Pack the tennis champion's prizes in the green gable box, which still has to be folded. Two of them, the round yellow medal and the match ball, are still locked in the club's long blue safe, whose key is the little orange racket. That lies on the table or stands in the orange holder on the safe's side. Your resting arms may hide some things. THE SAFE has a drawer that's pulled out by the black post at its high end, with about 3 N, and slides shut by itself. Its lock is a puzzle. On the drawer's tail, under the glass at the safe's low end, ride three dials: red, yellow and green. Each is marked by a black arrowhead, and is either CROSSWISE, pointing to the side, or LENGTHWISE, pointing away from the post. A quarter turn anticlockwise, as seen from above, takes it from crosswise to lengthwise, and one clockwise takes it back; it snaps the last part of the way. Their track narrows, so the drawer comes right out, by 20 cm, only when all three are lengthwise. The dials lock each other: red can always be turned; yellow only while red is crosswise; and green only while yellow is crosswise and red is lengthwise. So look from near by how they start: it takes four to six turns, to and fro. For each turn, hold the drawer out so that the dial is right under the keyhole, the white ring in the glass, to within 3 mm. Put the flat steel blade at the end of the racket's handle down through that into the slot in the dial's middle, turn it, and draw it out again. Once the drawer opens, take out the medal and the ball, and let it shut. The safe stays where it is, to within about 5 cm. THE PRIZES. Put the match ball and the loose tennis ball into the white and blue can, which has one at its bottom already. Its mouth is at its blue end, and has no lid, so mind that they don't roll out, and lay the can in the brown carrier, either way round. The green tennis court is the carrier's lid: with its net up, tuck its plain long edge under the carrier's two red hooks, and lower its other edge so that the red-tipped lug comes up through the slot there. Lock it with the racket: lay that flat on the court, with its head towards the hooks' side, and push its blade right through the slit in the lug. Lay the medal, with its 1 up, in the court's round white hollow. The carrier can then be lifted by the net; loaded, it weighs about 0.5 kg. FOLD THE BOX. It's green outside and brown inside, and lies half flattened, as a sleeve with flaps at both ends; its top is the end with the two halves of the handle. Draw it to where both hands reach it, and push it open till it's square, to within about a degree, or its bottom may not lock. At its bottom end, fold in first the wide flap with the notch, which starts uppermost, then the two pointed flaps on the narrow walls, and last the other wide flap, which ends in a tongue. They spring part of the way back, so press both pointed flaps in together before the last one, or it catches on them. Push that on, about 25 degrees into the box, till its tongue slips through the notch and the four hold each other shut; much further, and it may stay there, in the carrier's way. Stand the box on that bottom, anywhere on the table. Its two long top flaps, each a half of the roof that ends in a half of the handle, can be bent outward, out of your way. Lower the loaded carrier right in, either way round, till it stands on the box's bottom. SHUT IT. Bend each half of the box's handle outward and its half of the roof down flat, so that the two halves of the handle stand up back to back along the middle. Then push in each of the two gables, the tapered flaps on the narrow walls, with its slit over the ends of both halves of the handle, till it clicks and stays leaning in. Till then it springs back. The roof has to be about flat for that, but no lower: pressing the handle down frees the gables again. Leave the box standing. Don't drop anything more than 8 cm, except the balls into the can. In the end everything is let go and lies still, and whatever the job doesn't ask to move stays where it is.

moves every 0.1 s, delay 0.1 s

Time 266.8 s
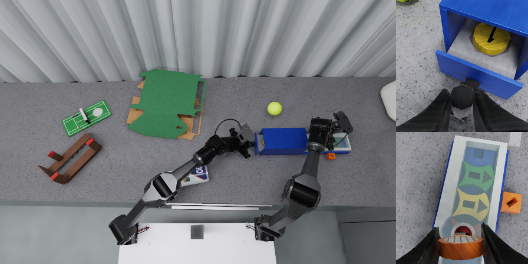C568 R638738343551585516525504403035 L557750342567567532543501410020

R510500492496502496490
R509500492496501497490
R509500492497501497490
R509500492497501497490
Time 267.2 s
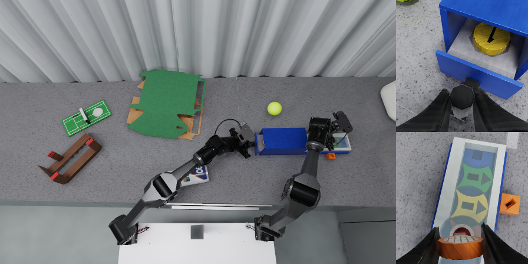C568 R638738343552584515525502403036 L557750342567567532543501410020

R509500492497502497490
R509500492497502498490
R509500492497501498490
R509500492497501497490
R509500492497501498490
R509500492497502498490
R507496492500501500490
R505493492502500503490
R503490491503500502490
R501487492503500500490
R500489494
R497493498
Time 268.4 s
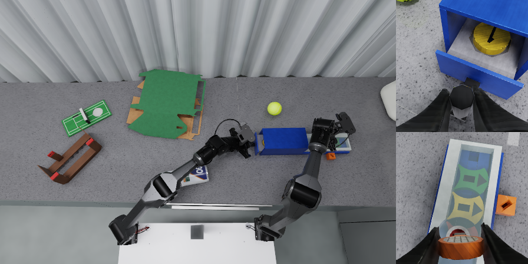C568 R639737342550585516524504403036 L557750342567567532543501410020

R497499500
R496503501500500500490
R496503502
R497501503
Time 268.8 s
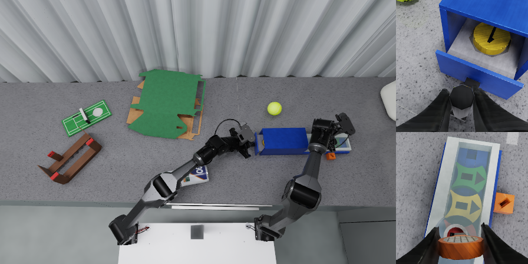C568 R639738341550585515523504403036 L557750342567567532543501410020

R498503503500499500490
R498506504499499500490
R497508505
R497511505498499501490
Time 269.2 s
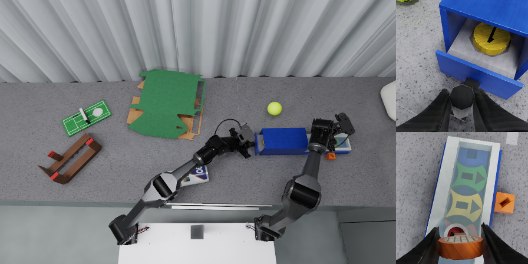C568 R639738341550585515523503403036 L557750342567567532543501410020

R497510504
R497510504
R498509502
R499505501
